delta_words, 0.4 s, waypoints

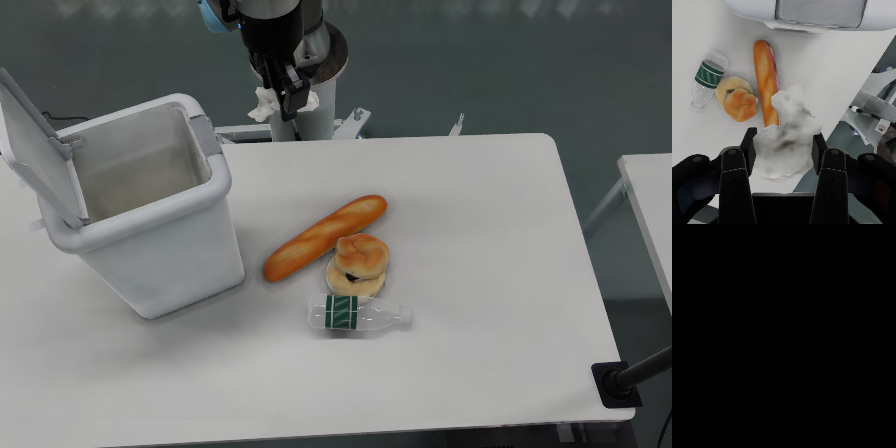R -69 582 514, 0 100 0, -50 0 87, 47. Camera 965, 1 88 48, 100 -1 0

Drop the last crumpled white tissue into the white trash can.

R left 126 up 11 near 33 cw 5 close 40
